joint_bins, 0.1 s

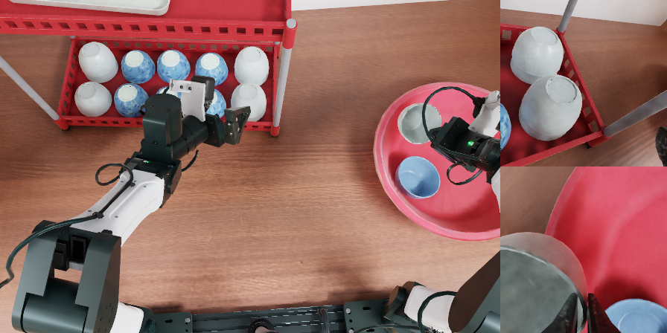R joints -31 85 54 -30 -28 10, 339 -356 140, 60 17 -78, -38 -80 -47, 6. L joints -16 95 46 22 24 -16, 416 60 159, 67 -62 -41, -46 -77 43, 96. Camera 33 38 899, 33 -2 -95, -6 -100 0

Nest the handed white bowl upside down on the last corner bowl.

139 115 107 158 118 137 1 127 130 120 156 148 90 254
